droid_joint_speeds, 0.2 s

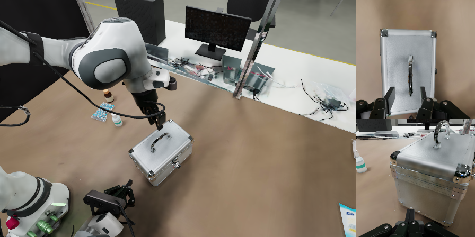R joints 71 62 30 -71 -94 103 122, 200 246 101, 85 16 -51, 19 -98 0, 0. L joints -15 -10 -17 -131 -19 123 -4, 401 223 280, -7 -22 -97, -30 -93 23, 44. Camera 134 -9 792, 52 27 -81, 46 -89 0

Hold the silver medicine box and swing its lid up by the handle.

[0.00, 0.00, 0.00, 0.00, 0.00, 0.00, 0.00, 1.00, 0.00, -0.01, 0.00, 0.00, 0.00, 0.00, 0.00, 0.50]
